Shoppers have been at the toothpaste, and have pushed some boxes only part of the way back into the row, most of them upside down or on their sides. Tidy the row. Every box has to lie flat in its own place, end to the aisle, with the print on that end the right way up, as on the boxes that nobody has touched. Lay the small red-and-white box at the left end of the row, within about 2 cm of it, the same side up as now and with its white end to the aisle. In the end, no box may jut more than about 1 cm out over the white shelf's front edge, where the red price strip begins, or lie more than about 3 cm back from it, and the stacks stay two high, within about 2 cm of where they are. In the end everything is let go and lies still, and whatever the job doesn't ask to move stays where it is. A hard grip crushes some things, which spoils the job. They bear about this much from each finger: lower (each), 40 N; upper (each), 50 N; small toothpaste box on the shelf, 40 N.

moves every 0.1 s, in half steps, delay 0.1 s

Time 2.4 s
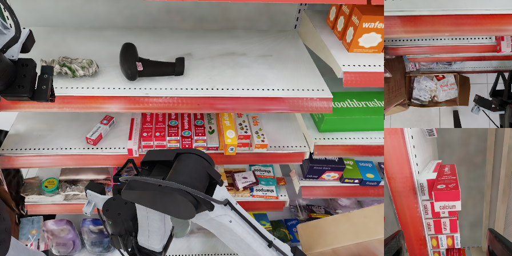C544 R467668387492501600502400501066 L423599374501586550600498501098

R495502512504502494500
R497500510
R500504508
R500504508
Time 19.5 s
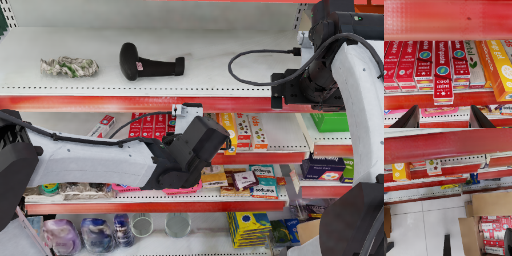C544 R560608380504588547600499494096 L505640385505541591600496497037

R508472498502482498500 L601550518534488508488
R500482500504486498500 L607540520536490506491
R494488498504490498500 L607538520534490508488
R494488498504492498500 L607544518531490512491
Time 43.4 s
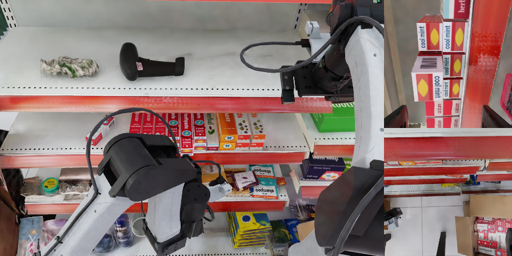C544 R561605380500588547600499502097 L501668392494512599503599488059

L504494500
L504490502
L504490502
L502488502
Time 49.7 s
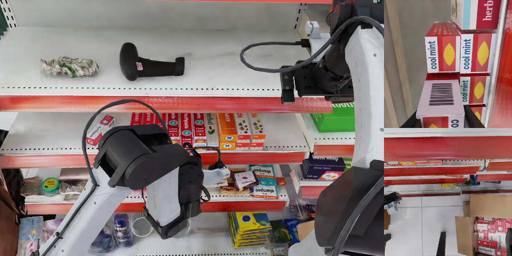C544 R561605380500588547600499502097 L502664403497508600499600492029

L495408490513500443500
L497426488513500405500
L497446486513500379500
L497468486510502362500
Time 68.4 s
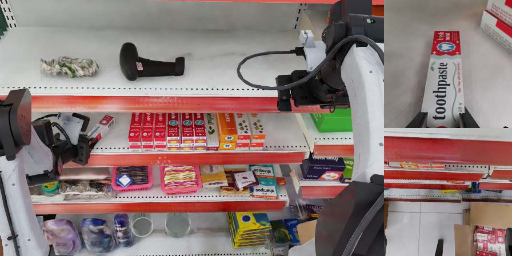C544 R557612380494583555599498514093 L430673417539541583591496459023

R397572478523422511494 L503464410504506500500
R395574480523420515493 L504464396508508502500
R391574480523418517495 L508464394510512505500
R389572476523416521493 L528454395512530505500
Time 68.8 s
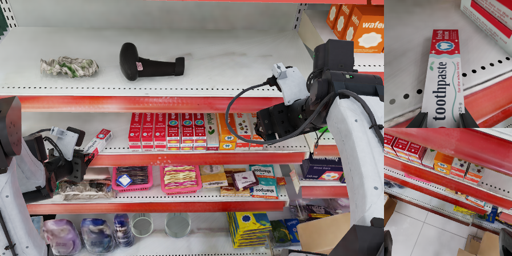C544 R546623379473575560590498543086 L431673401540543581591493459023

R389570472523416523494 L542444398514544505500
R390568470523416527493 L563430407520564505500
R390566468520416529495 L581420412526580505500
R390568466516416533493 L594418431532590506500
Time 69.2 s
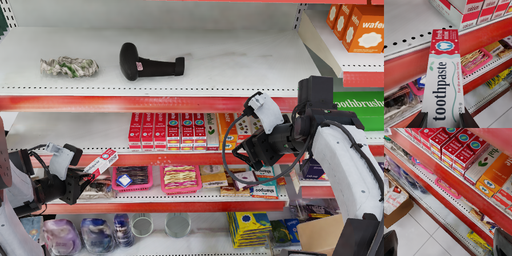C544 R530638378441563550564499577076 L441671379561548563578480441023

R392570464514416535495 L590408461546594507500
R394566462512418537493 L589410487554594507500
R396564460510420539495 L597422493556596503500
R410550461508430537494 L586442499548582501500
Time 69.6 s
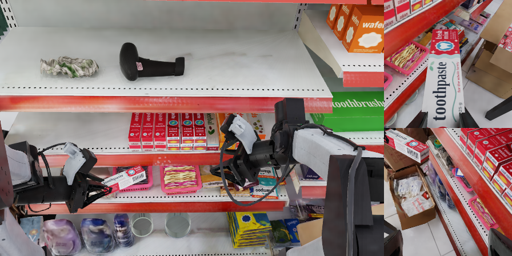C544 R515652376418552524530502595067 L456662371585544529541480411023

R424540462508438535500 L572454504544568498500
R444518471510452529500 L552460507538550496500
R453504485515462527500 L541464510532538496500
R468486496515476521500 L523470513526524495500
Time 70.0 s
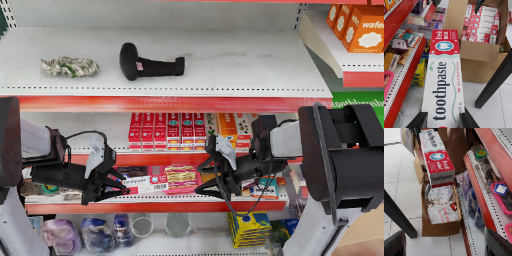C544 R507660372410543503507507600064 L466660369590543507513488402023

R478482497509484517500 L513472515520512495500
R484480499507490512500 L505474516514506493500
R486484499505492510500 L505476514512504493500
R488488497502494508500 L505476516510502493500
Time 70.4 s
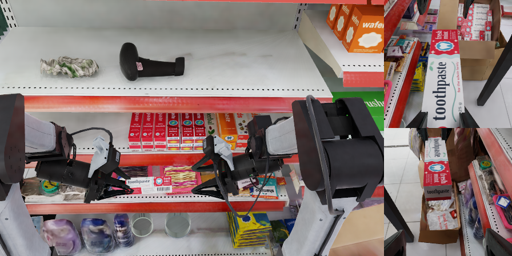C544 R505660372408539500500502600064 L468659369590543503506494400023

R488488497500494508500 L505474516510502493500
R490490497500496506500 L505478512508502494500
R494492500 L504484506506500496500
R496496498 L502492502
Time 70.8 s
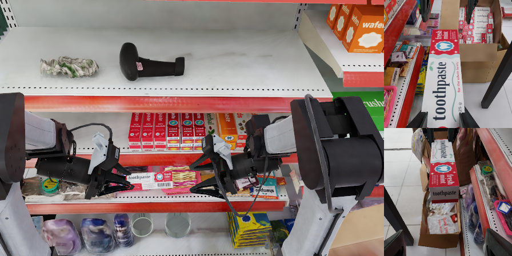C544 R504659371407536498498501600064 L468657371591540504505497400023

L500494502
L500496500
hold
hold
hold
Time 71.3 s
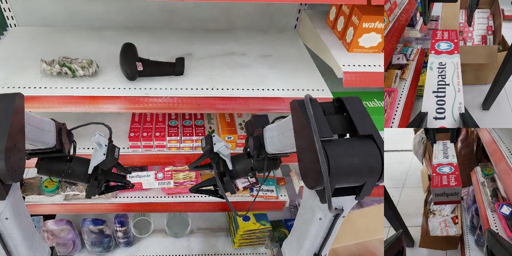C544 R503658371407536497497501600064 L469656371592540504505498400023

hold
hold
hold
hold
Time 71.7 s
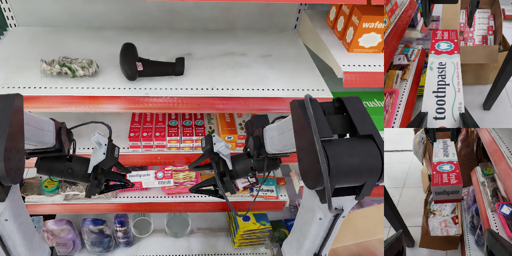C544 R503658371407536497497502600064 L469656371592540504506498400023

hold
hold
R484500501502496498500
R466500502504492496500
R454500501504492494500
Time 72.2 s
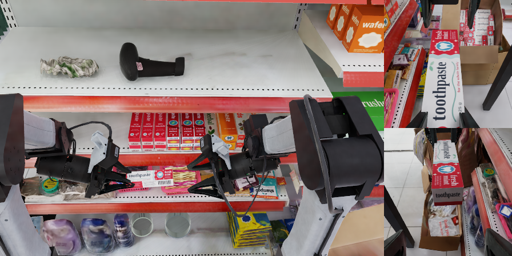C544 R501658371407535495494499600064 L469656371592540504506498400023

R454500503502496492500
R458504504498500492495
R462504502494504492495
R472506500492506494493
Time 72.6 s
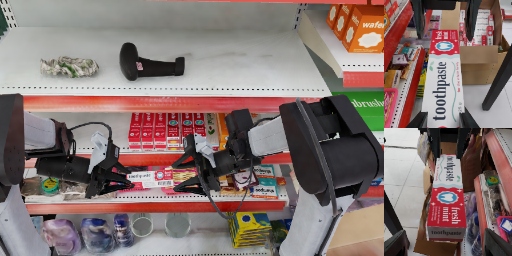C544 R492657371407536492490494599060 L469656371592540504506498400023

R482508497490506493493
R496510496490506493493
R502512496494506494500
R504510498496504494500
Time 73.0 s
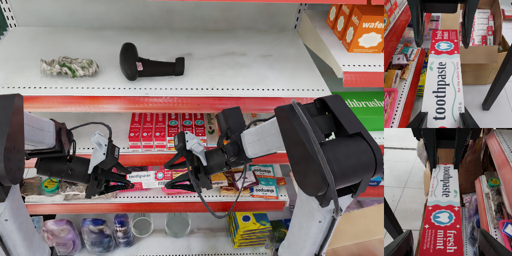C544 R489657371407537492491498600051 L469656371592540504506498400023

R504510496498504496500
R504510496
R506510496
R504508494
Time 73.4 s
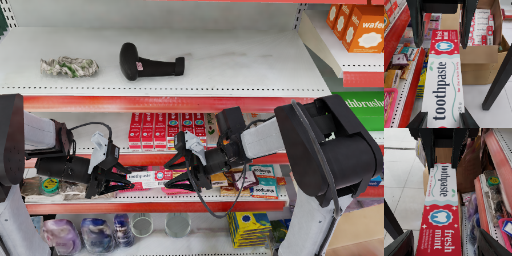C544 R489657371407537493492498600051 L469656371592540504506498400023

R504504496
hold
hold
hold
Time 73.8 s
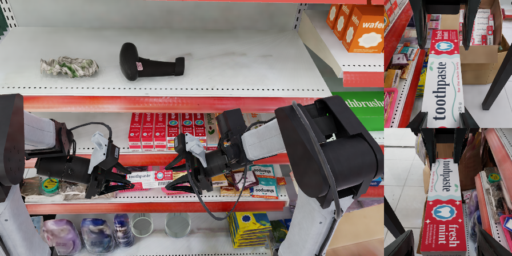C544 R490658371408538494493499600051 L469656371592540504506498400023

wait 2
R500500502500500500495
R500500502500500500495
R500500502500500500493
R500500502500500500493
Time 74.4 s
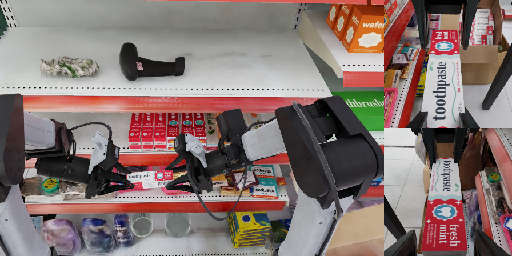C544 R490658371408538493493499600045 L469656371592540504506498400023

R500500502500500500493
R500500502500500500493
R500500502500500500493
R500500502500500500493
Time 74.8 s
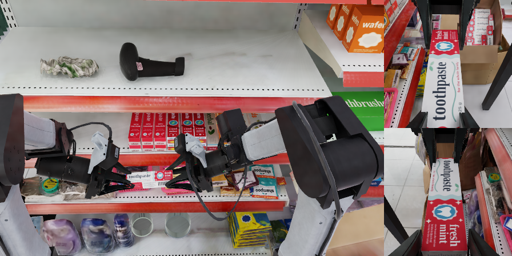C544 R490658371408538493493499600034 L469656371592540504506498400023

R500500502500500500493
R500500502500500500493
R500500502500500500493
R500500502500500500493
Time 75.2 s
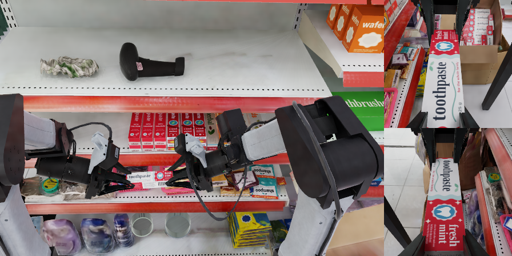C544 R490658371408539494493499600025 L469656371592540504506497400023

R500500502500500500493
R500500502500500500494
R500500502500500500495
R500500502500500500495
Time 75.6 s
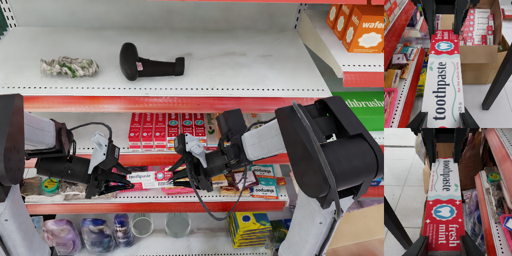C544 R490658371408539494493499600023 L469656371592540504506497400023

R500498502500500500506
R500498502
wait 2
L500500502500500500523
L500500502500500500523
L500500502500500500513
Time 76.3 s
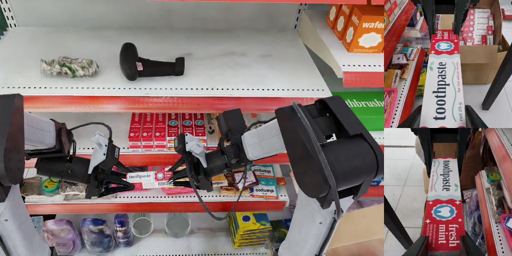C544 R490658371408539493493499600023 L469656371592540504506498400045

hold
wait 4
L478486499500494502507
L456472498500488506507
L432444504501468514512
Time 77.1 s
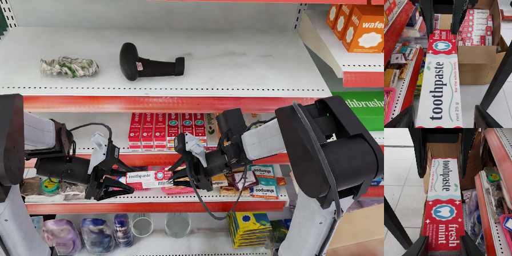C544 R490658371408539494493499600023 L467655369592540504508493401051

L415424517507452524509
R486506501500514500500 L415410517498438530511
R474510505500528500500 L421416512482426529507
R456530492484556499500 L423422512471418524510
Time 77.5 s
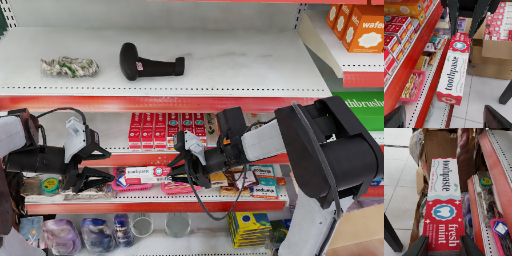C544 R487656374406535501496488599023 L455640370580551532534505406066

R445544487470578498500 L419422516467412522507
R442554497460598498500 L415420519463408520510
R451560517458612498500 L411420517461406518507
R464568538464620498500 L407422517461404516510
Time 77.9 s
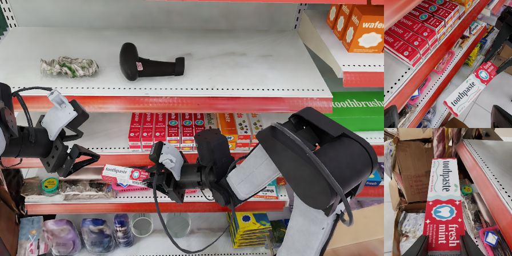C544 R471658369409532527526491596023 L445624371556564553568501427078

R475568551472626498500 L405422517463404516508
R483556561484628501500 L407420515463406516511
R480528571496630506500 L403418515463404514507
R484514571504630508500 L409434515467414510507
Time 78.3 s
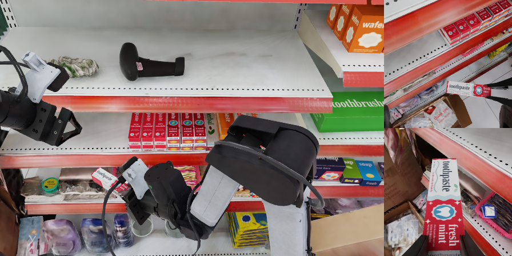C544 R460670371435542563569498573023 L434609372527577557593496462092

R490510566507628510500 L417444513473422511500
R499500556513614513500 L435460508477440509505
R505490546517600517500 L448468507484452507500
R512482535517580519500 L462482506490466505500
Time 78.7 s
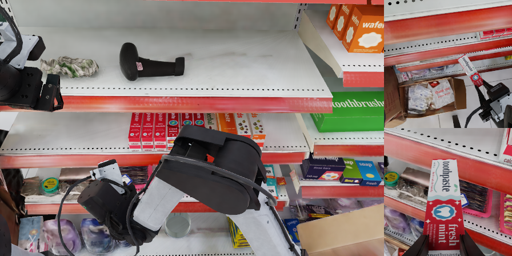C544 R453676378477545586595492530023 L426600373508585552600496492097

R509480525519562521500 L472492504496478506500
R509480515517542519500 L482498501496488506500
R512486507515528515500 L486500501496492506500
R514490503512518509500 L488498501496494504500
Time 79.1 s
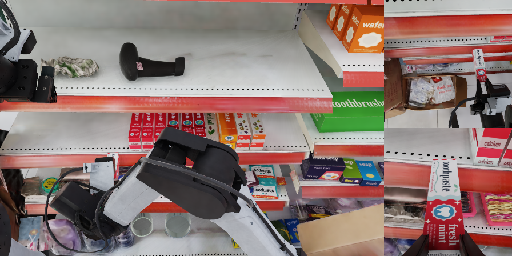C544 R453674381494541591600497508023 L424599373504585552600496499097

R512494501510512505500 L488498501496494504500
R510496499510510503500 L490500501498496504500
R510498499510508501500 L492500502
R508498498508506500500 L496500500
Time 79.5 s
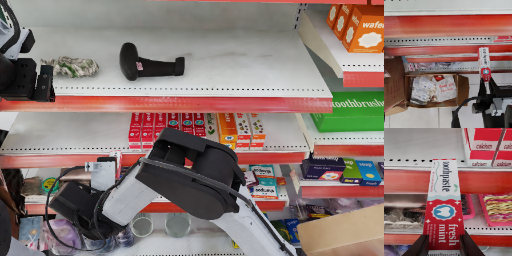C544 R453674381496539592600499504023 L423599374501586551600498501097

R506496498506504500500
R506498500
hold
hold
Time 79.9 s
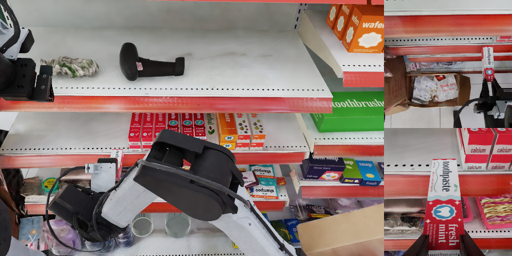C544 R454673382498536593600500502023 L423599374501586551600498502097

R502506498
R502506498
R502506498
R502504498
R502504498
R502504498
R499502522
R498500544
R494500578498498498500
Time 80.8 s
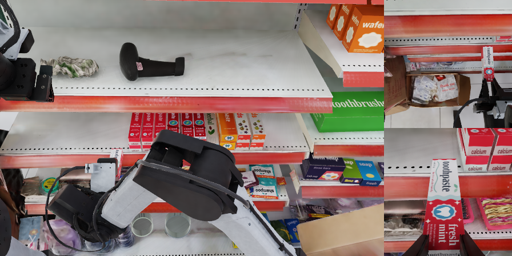C544 R453673382497535593600501503023 L423599374501586551600498502097

R494498608
R489496622
R486494615496494500500
R482500603496492500500
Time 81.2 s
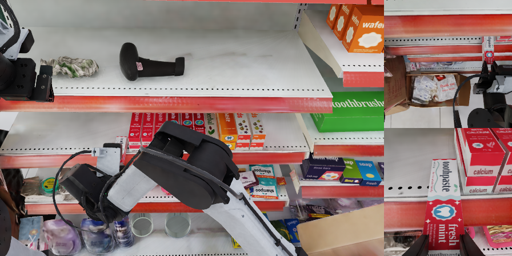C544 R454674399500536593600501500023 L423599374501586551600498502097

R483504597496492500500
R484504571496492500500
R487502549498492500500
R488502527498492500500
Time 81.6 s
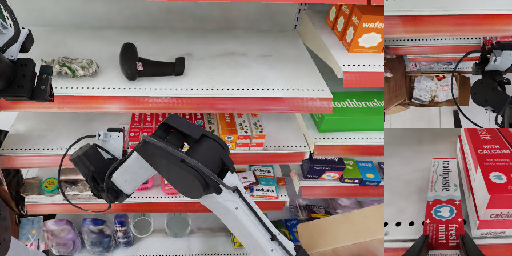C544 R453676410499536593600500501023 L423599374501586551600498502097

R489502519498494500500
R491502518496494502500
R493502518496496502500
R493502518
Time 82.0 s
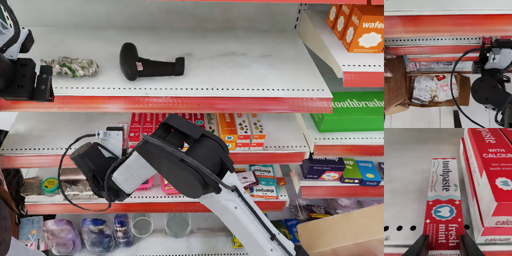C544 R453676410499536593600499502023 L423599374501586551600498502097

R493502518
R495502514
R499502510
R500502504
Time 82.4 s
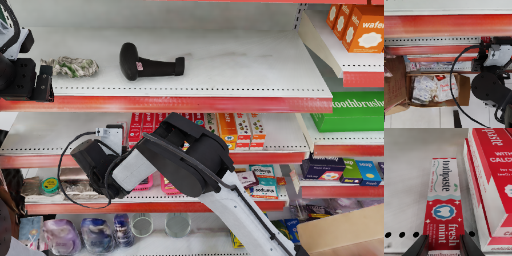C544 R452676412497537593600501503023 L423599374501586551600498502097

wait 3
R504500500
R506500500
R506500500
R506500500
R506500500500500500516
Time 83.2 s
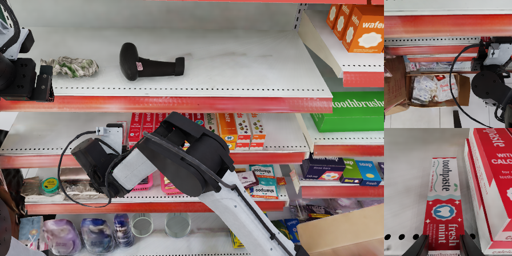C544 R452676412497537593600501503023 L423599374501586551600498502097

R506500498500500500516
R506500498500500500509
R504498496
R504498496
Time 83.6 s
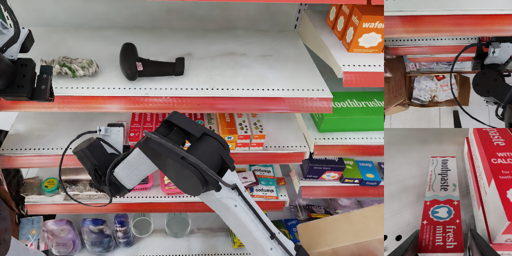C544 R452676413496538592600500504038 L423599374501586551600498502097

R502494496
R503482480
R504468462504500504500
R507462442
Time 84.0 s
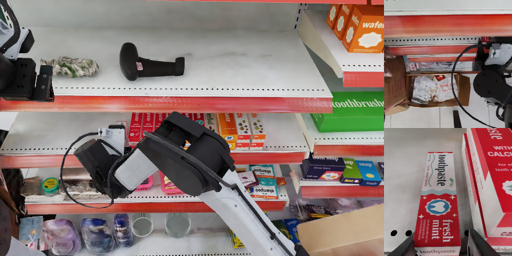C544 R454677411497539592600499504038 L423599374501586551600498502097

R502458428504502504500
R499448412506504504516
R497434404506506508516
R499426416509506513540
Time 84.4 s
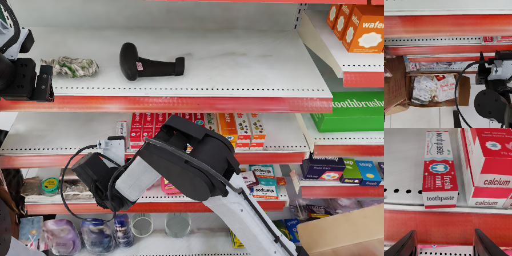C544 R456677397497542591600493506053 L423599374501586551600498502097

R498424434511508517532
R502440464509508513515
R503454484507508512500
R502462494507506510500
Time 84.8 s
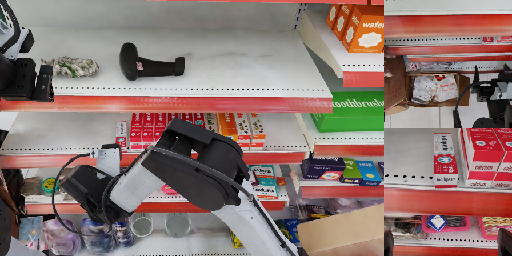C544 R455672390496540592600496506084 L423599374501586551600498502097

R500464494506506508500
R498462494506504508500
R496460496508504508500
R494464496508504508500
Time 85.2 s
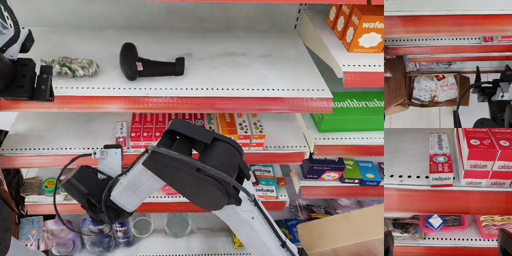C544 R456670390497539592600497504084 L423599374501586551600498502097

R496478496504502506500
R498492498
hold
hold
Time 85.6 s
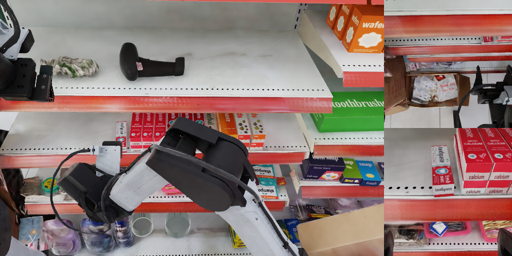C544 R456668389497537593600500503084 L423599374501586551600498502097

hold
hold
hold
hold
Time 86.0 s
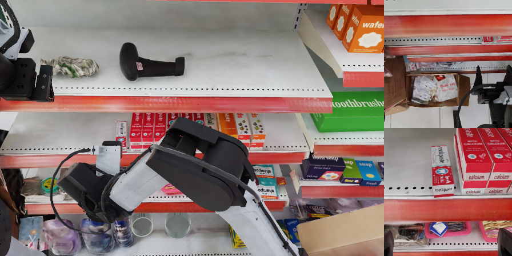C544 R456668389497537593600500503084 L423599374501586551600498502097

hold
hold
hold
hold
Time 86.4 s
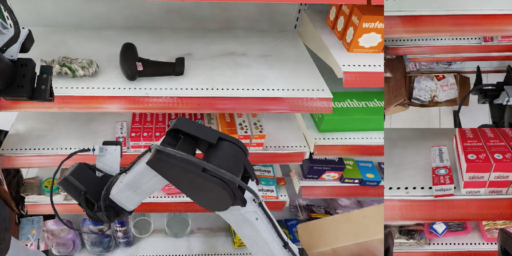C544 R456668389497537593600500503084 L423599374501586551600498502097

hold
hold
hold
hold
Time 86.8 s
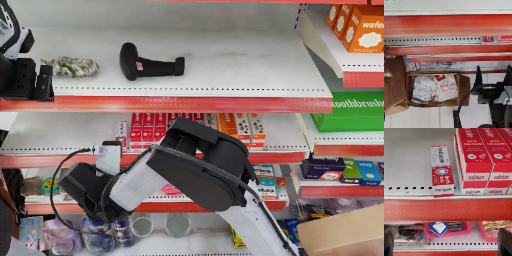C544 R456668389497537593600500503084 L423599374501586551600498502097

done
